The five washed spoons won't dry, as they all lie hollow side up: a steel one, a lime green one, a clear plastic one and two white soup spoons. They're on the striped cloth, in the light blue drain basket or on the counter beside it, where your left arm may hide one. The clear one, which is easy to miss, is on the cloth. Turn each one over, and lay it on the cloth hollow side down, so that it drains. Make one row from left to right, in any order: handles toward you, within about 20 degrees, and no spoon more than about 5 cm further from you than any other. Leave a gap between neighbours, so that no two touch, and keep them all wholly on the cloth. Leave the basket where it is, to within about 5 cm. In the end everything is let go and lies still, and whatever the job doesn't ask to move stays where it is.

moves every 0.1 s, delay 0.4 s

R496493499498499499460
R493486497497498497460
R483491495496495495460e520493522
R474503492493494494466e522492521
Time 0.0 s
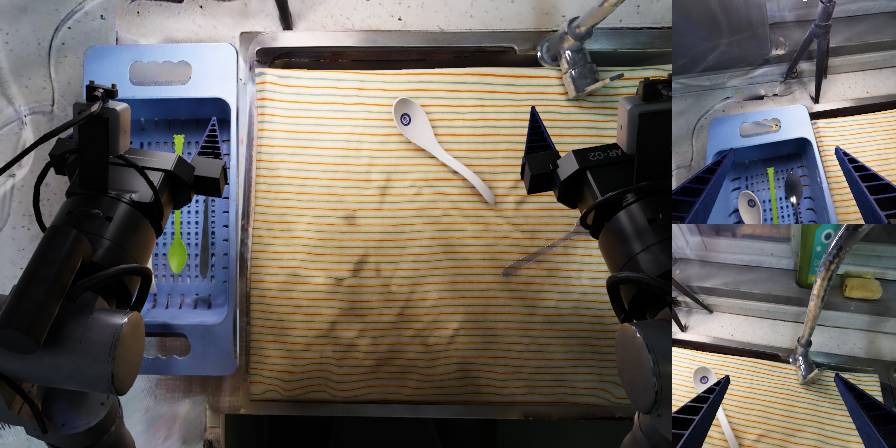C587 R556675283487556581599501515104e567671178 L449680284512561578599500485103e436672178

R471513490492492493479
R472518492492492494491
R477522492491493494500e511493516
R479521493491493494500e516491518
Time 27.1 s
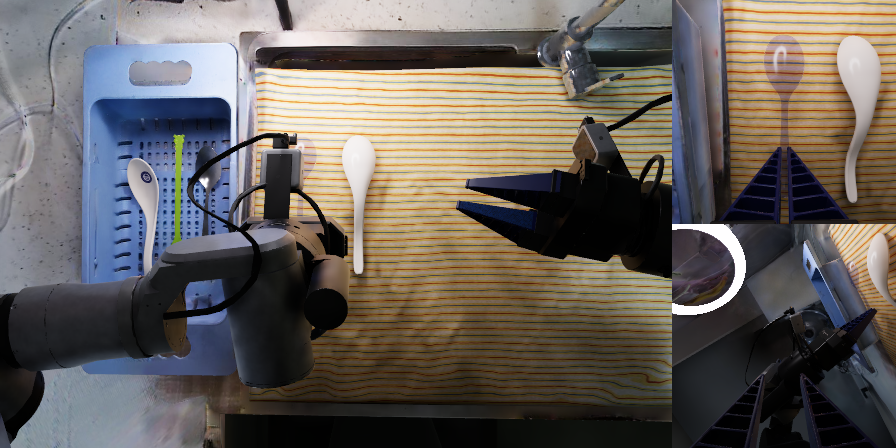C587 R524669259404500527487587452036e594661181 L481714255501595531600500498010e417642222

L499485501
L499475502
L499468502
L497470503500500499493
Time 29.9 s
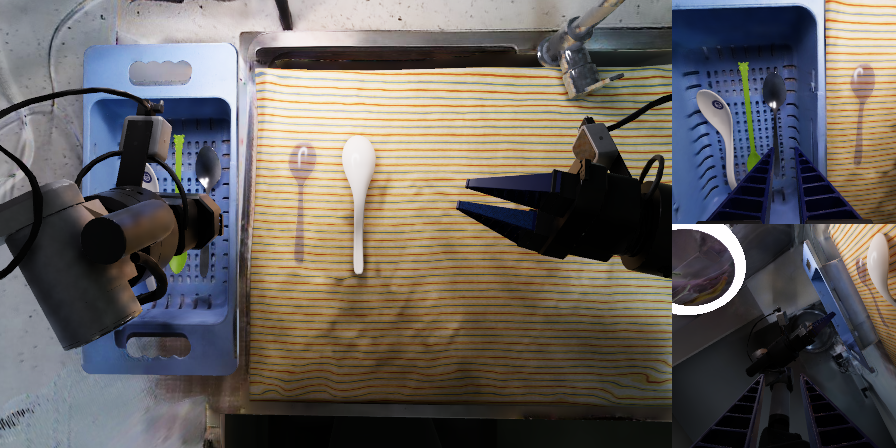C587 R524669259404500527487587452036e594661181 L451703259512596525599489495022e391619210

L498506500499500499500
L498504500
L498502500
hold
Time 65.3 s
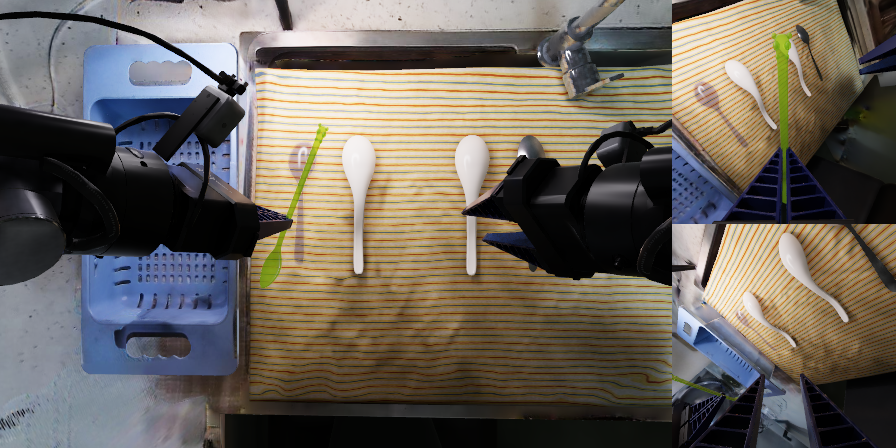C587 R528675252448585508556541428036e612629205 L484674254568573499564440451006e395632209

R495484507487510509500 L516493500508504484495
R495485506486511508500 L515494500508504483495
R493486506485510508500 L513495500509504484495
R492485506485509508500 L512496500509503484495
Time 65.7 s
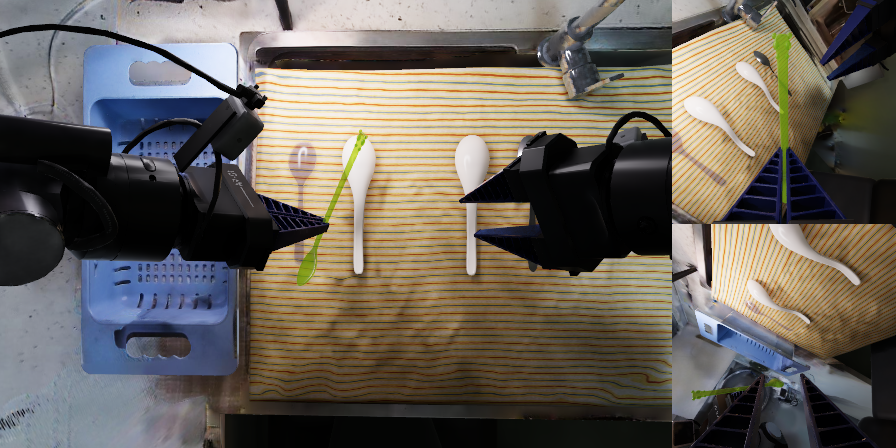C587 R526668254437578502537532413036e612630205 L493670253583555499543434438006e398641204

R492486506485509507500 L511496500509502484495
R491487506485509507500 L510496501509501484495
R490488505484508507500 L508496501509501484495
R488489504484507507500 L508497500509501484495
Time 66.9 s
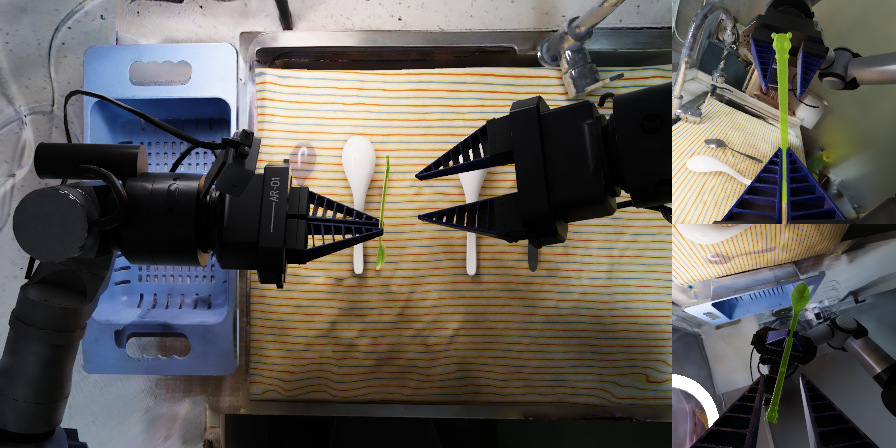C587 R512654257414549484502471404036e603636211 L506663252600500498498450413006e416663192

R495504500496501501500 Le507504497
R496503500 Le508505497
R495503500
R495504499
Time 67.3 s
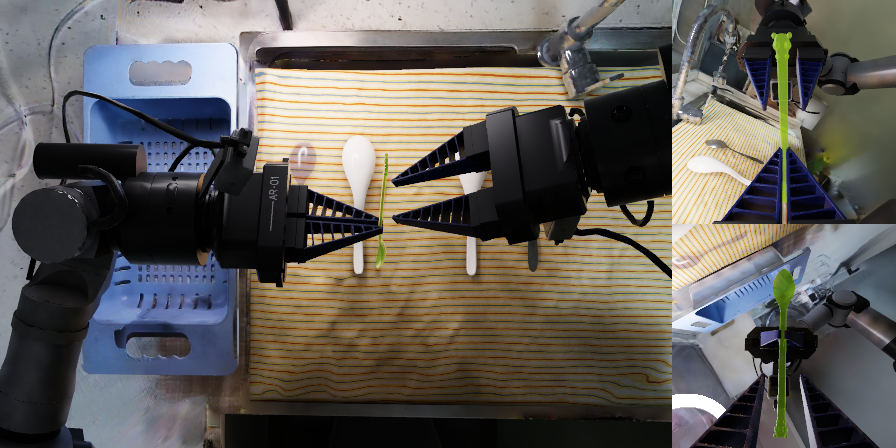C587 R507655256410540480499452412036e600640211 L506663252600500498498450413006e418663192

R495504499
R494503499
R495503498
R496502499500500500463 Le508504498
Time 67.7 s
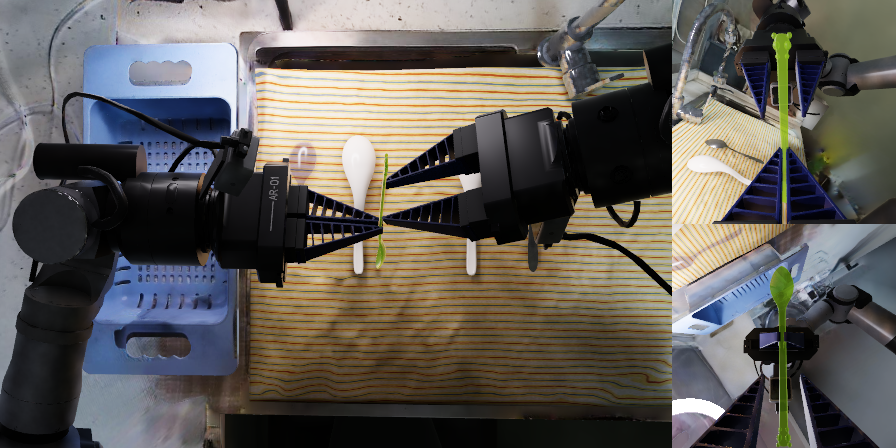C587 R505656256410538479499450413036e599641211 L506663252600500498499450413006e419664192

R498502500500500500463 Le509505498
R499501500500500500477
R499501500500500500494
R499501500500500500494
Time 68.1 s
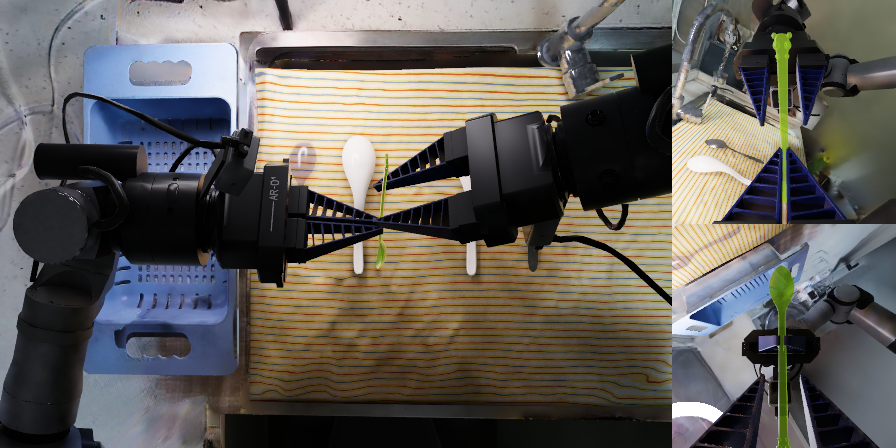C587 R503657255410538479499450413030e599642211 L506663252600500498499450414006e420665192

R500501500500500500494
hold
hold
hold
hold
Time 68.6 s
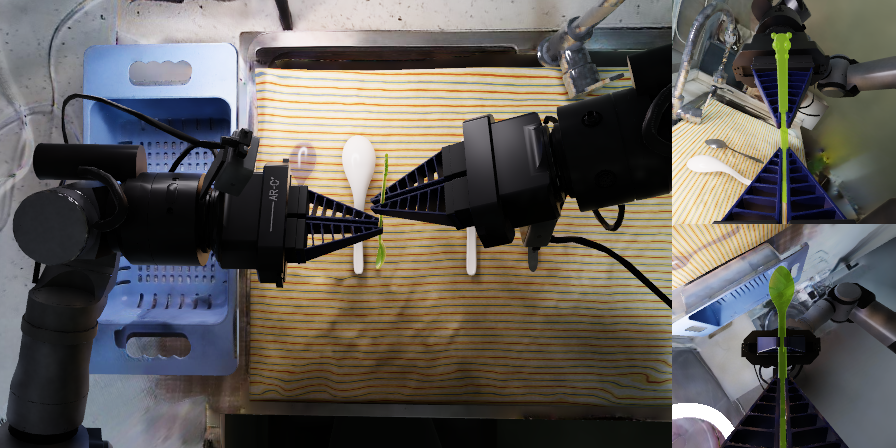C587 R503657255410538479499450413007e598642211 L506663252600500498498450414006e421665191

L500500500500500500524
L500500500500500500524
R507498502 L494500500500500500526
R514495504501500500494 L489500500500500500511
R517496506507500498494 L484500500500500500505
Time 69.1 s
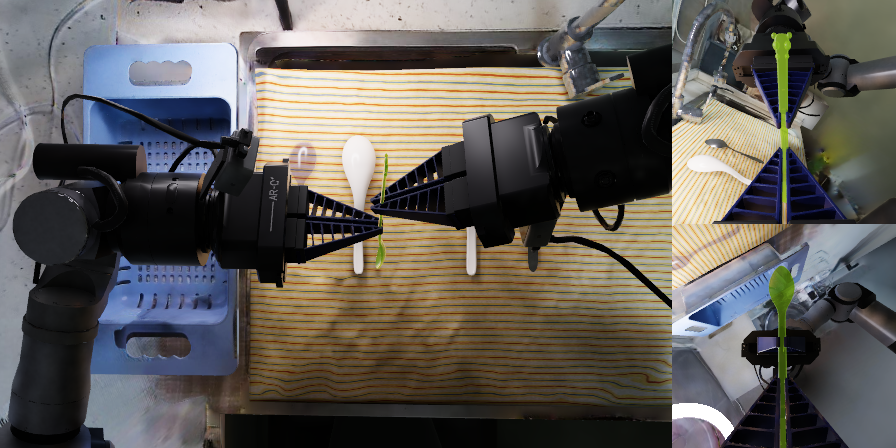C587 R503657255410538479499450413007e598642211 L506663252600500498499450413006e422666191

R516498506512500497494 L483500499e500501497
R515502503516498496494 L483501500e501501497
R514505503518497495494 L484500501
R511508502518496495494 L485500500
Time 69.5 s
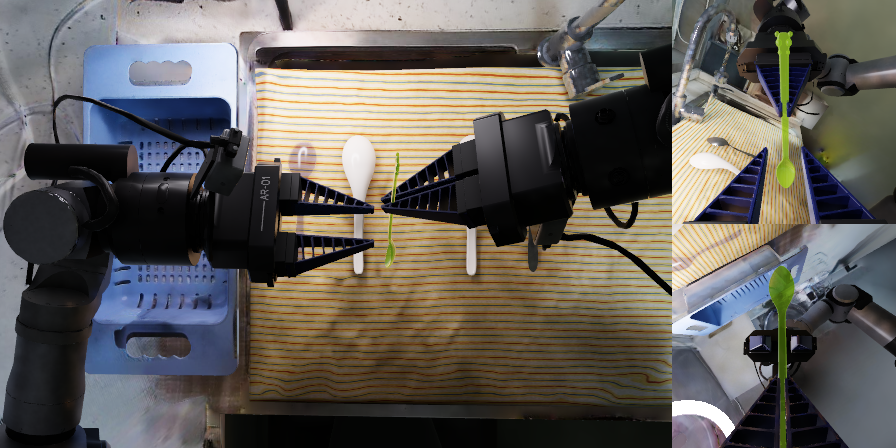C587 R506656256410539479499452412007e600641211 L503663252600500498498450414036e421665191

R508511501518496494494 L486500500
R506513501518496494494 L487500500
R505512500517495494494 L488500500
R504513500517495493494 L489500499e501501499
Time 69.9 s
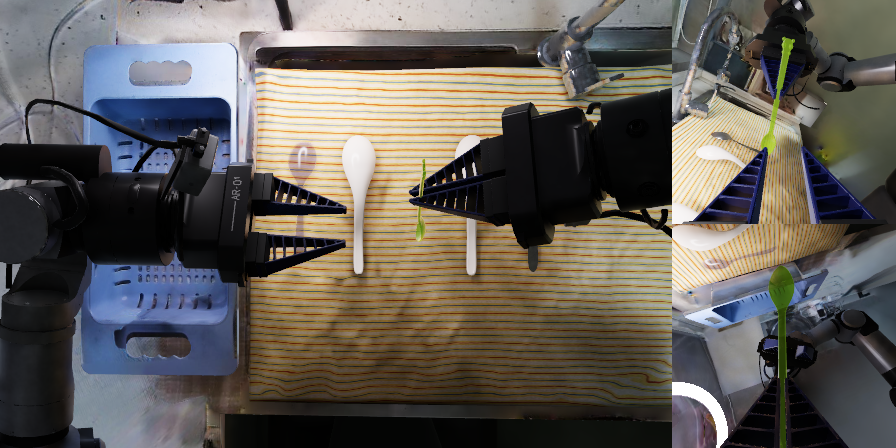C587 R512658257414549486500473404007e603639209 L496663252600500498498450414036e420665191

R503514499517494493494 L489500499e501501499
R502515498516493492494 L491500500
R501515499516494492494 L492500500
R500513498516493492494e501503496 L493500500
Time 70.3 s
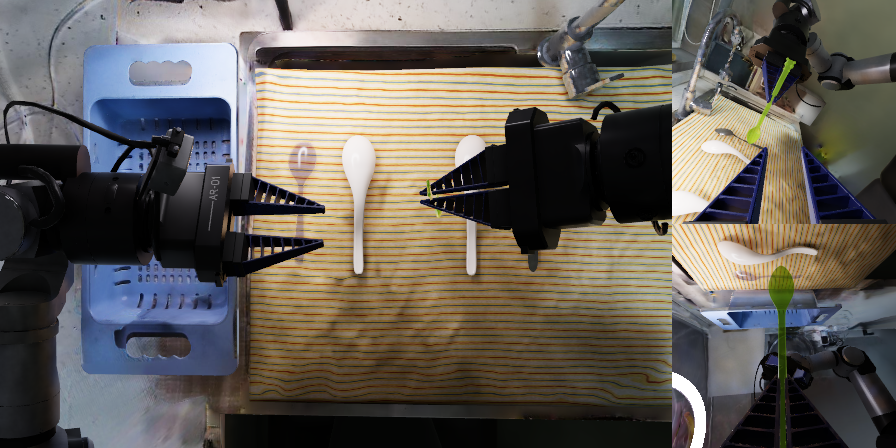C587 R515664258420559495505499400007e606638207 L491663252600500498498450414036e418664190

R501514497516492492494 L493500500
R500513498515492492494 L495500500
R500514498515492491494 L498500500
R499514498515491490494
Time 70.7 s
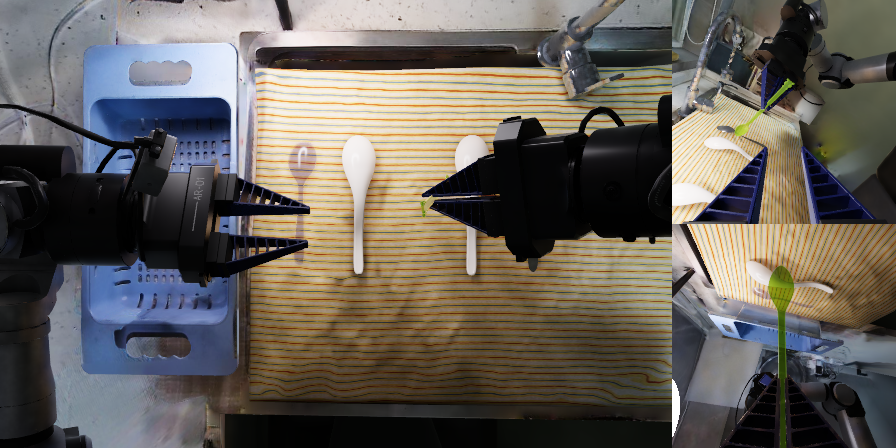C587 R516671258428569504515521404007e607638205 L488663252600500498499450414036e418664190

R498514498514491490494
R498513498514491490494
R499513498513490490494
R498513498513490489494
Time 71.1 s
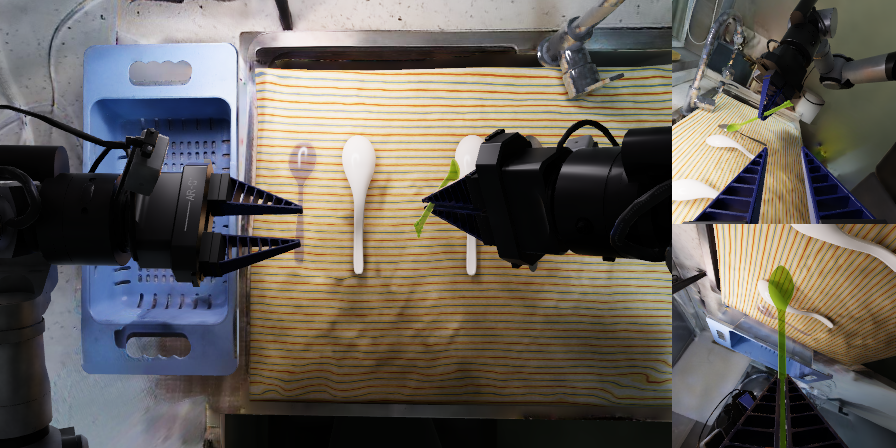C587 R517678258437577512530539413007e607638204 L486664252600500499499449414036e417664190

R498514498513490488494
R497514496512489489494
R498514497511489488494
R498513497510489488494
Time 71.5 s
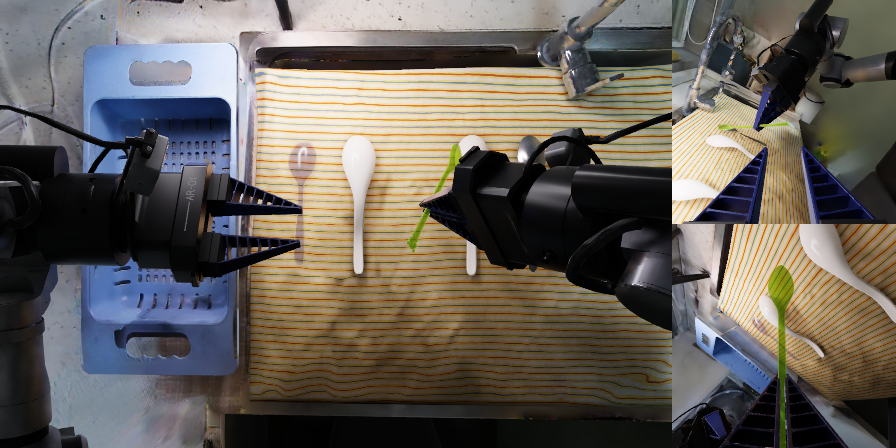C587 R517684258447583520548548427007e606638206 L486664252600500498499450414036e417664190

R497513497510489488494
R498514498510489487494e486507509
R497514497509488487494e484508509
R497513498508489487494
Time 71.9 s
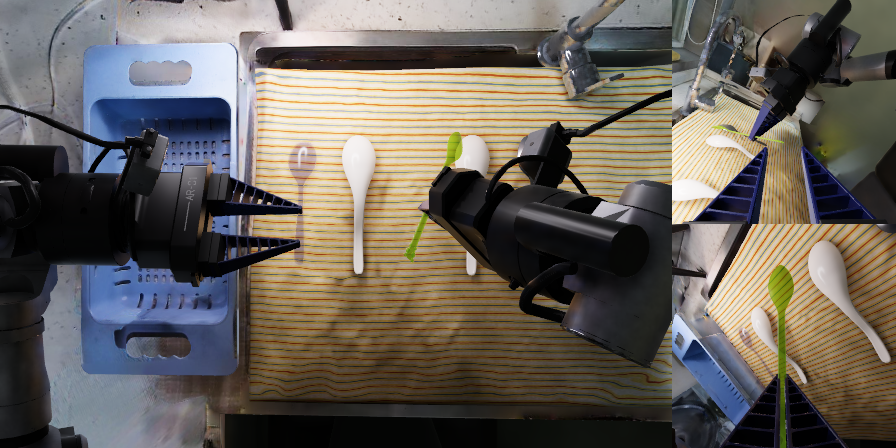C587 R517691257459587528566549443007e603639209 L486663252600500498499450414036e417664190

R498513498508489486494
R497514498508489486494
R498515498507489486494
R500515499506489486494
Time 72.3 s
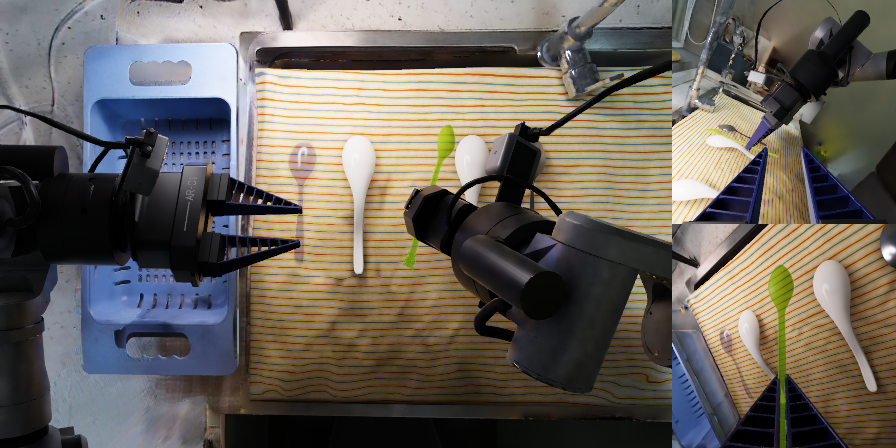C587 R517696257470589534581542459007e599641212 L486663252600500498499450414036e417664190

R501515501506489485494
R500516501505490484494
R500516500505490484494
R501515501504492488494
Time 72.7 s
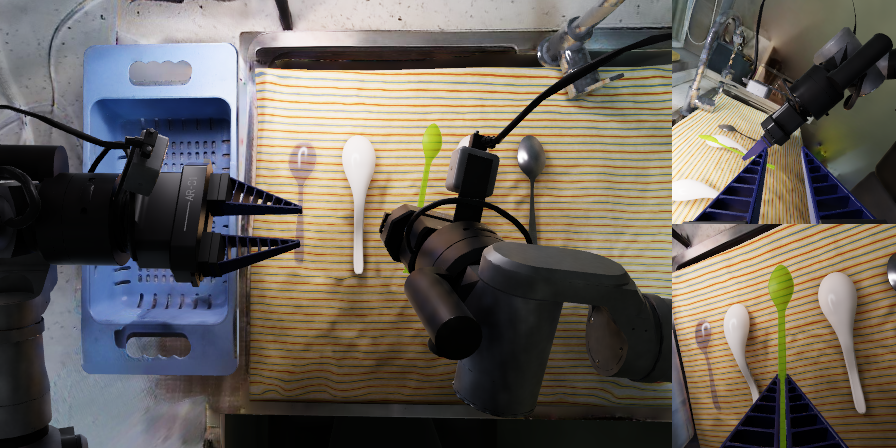C587 R516703256484590541595526480007e590642218 L486663252600500498499450414036e417664190

R502515501502495492494
R502515502501498496494
R501515501
R501510500500500500523e499497503
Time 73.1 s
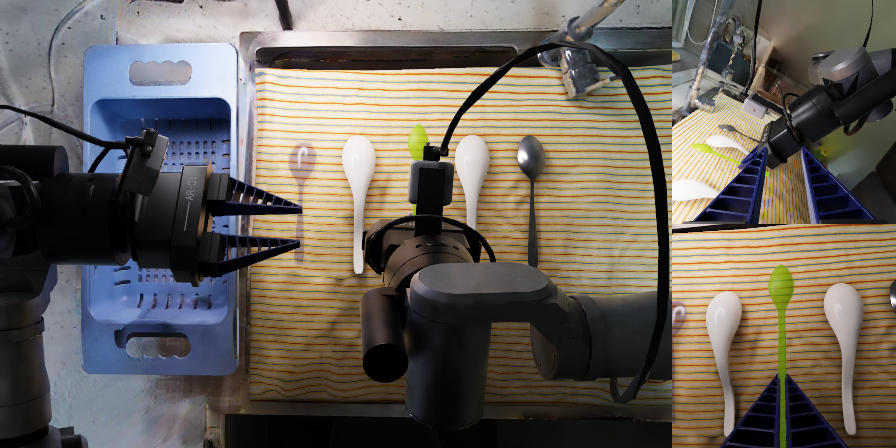C587 R516709256497589546600505496007e582644222 L486663252600500498499450414036e417664190

R501504500500500500523e500494505
R502498503500500499517
R501496502
R501489502
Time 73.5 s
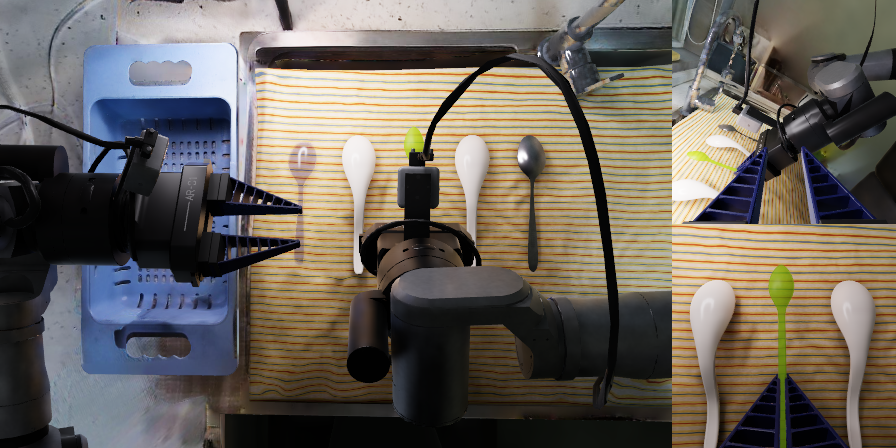C587 R516715256500588547600500499009e579645222 L486663252600500498499450414036e417664190

R500484502
R499475501
R499468501
R498464502e500477514
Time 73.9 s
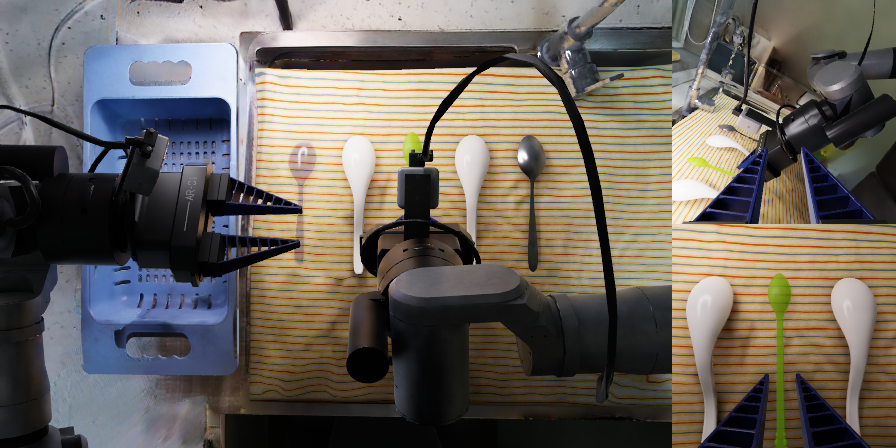C587 R516715256501589546600499499028e579643224 L486663252600500498499450414036e417664190

R498467502e500475515
R499471503
R499483502
R499486501
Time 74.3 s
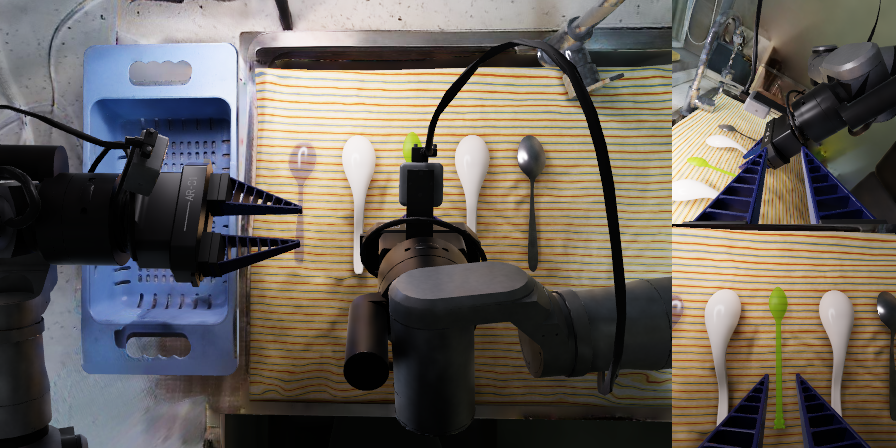C587 R516705256501589546600499499028e579639226 L486663252600500498499450414036e417664190

R500485500e500476511
R499485501e500471512
R500487502
R499490500
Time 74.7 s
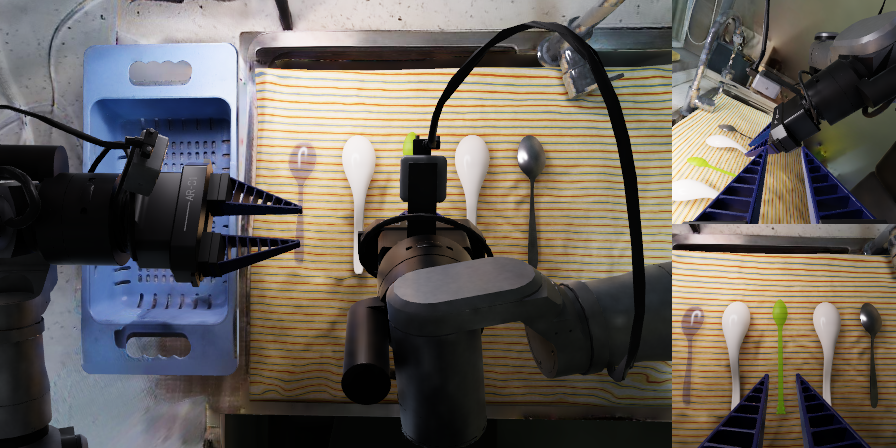C587 R516696256501589546600499499028e579632230 L486663252600500498499450414036e417664190

R500492501
R500493501e500479506
R500493500e500475508
R500492501
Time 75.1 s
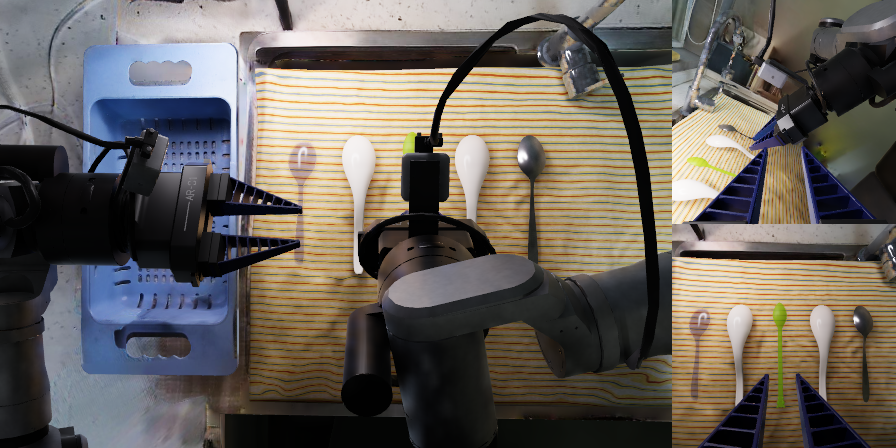C587 R516691256501589546600499499028e579624234 L486663252600500498499450414036e417664190

R499493500
R499495500
R500497501e500487503
Re500487503
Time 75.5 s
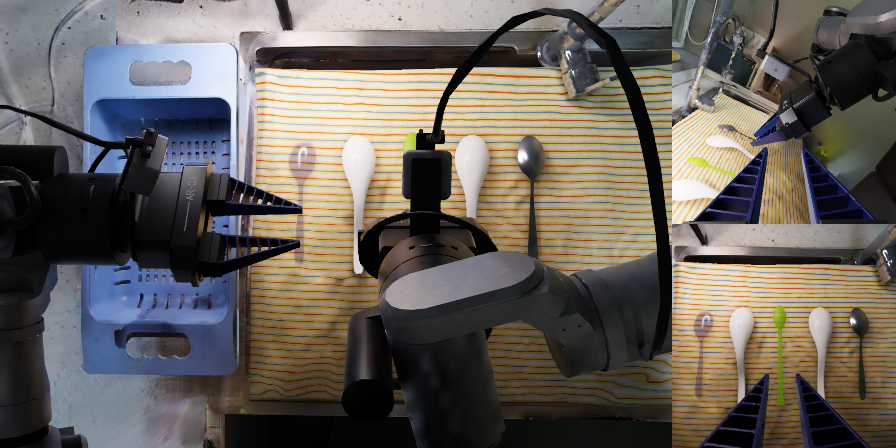C587 R516688256501588547600499499028e579619235 L486663252600500498499450414036e417664190

hold
hold
hold
hold
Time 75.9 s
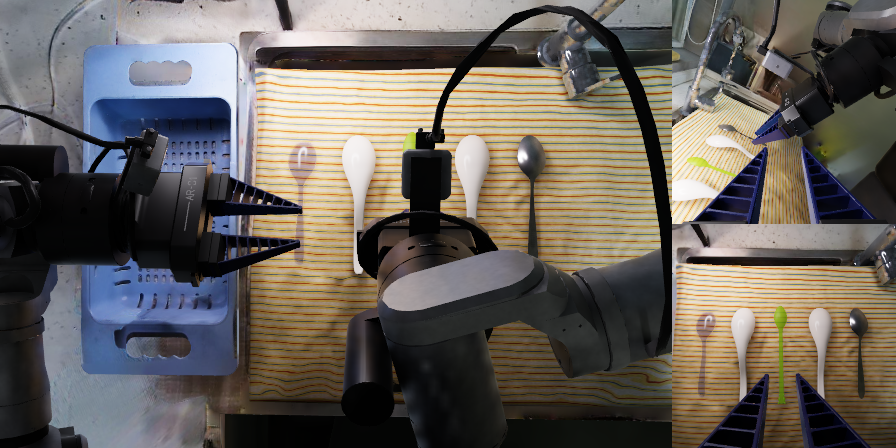C587 R516687257501588547600500499028e578616236 L486663252600500498499450414036e417664190

hold
hold
hold
hold
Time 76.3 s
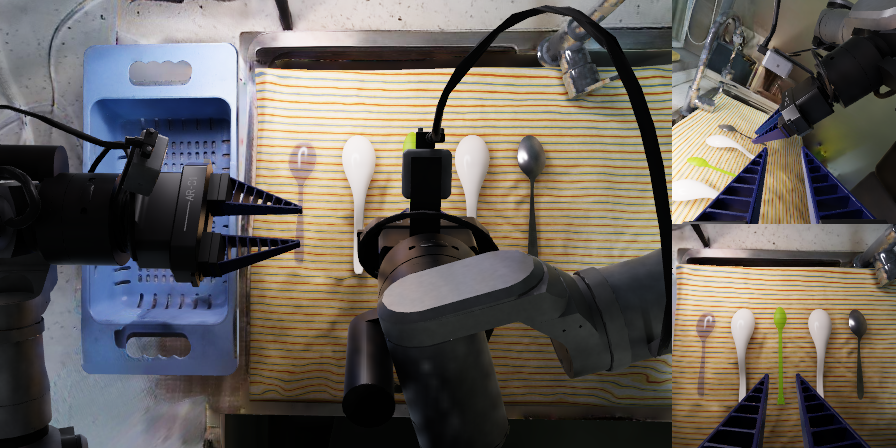C587 R516687257501588547600499499028e578615236 L486663252600500498499450414036e417664190

hold
hold
hold
hold
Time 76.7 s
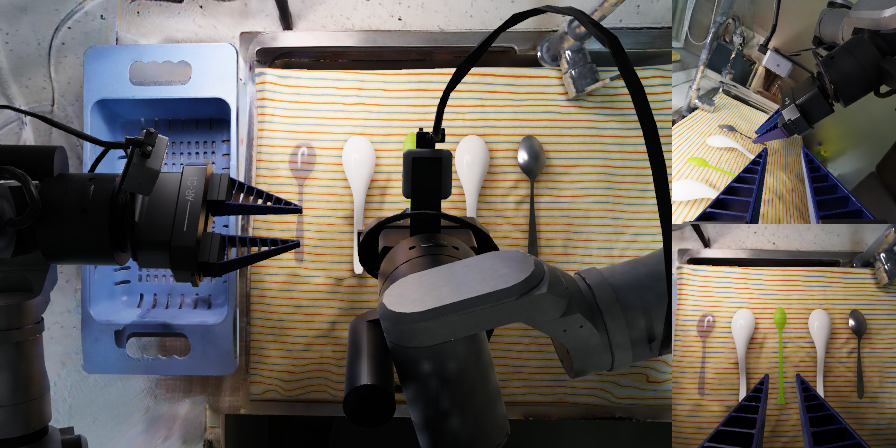C587 R516687257501588547600500499028e578615236 L486663252600500498499450414036e417664190

hold
hold
hold
hold
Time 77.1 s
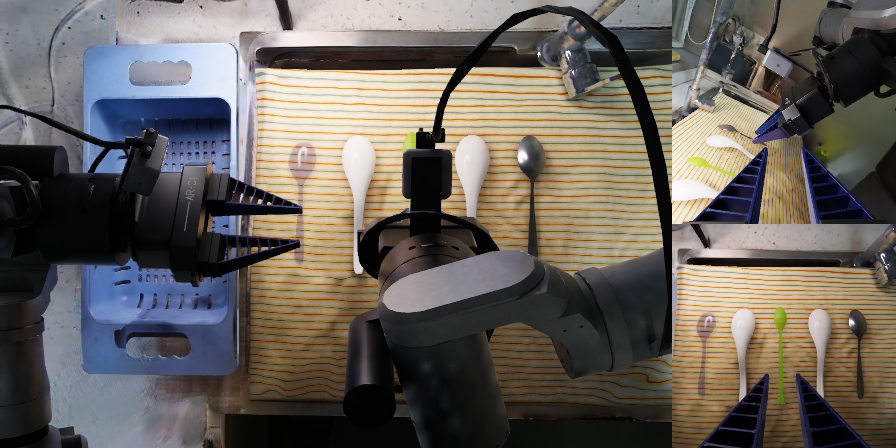C587 R516687257501588547600500499028e578614236 L486663252600500498499450414036e417664190

done
